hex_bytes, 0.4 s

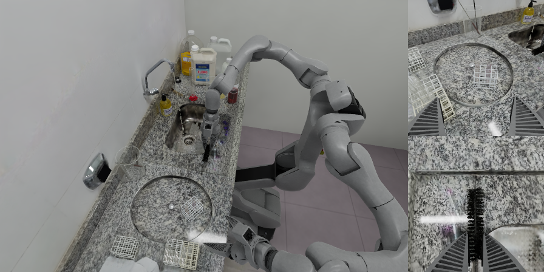R 23 945 731, -7 98 -20, -98 -2 22, 21. L 51 834 252, -58 64 51, 66 0 75, 118. Camera 1153, 0 75 66, 100 0 0

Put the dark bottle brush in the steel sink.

67794279B7F2836677DDC800800800800800800000
